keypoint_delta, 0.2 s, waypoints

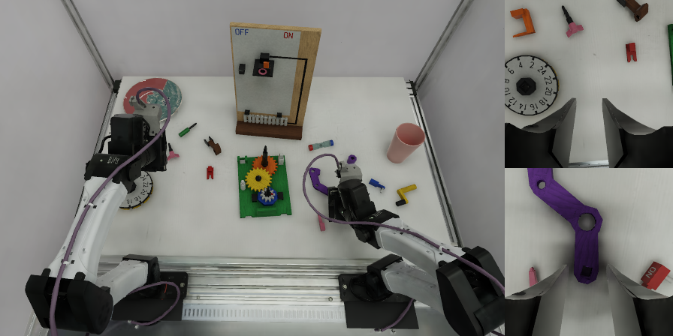R 251 937 393, -6 74 67, 99 -1 10, 46. L -260 760 459, 7 72 70, 99 0 -10, 30. Camera 962, -1 87 50, 100 1 0

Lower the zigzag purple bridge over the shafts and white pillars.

R498503512502491509493493507 L500500500504500500496500500
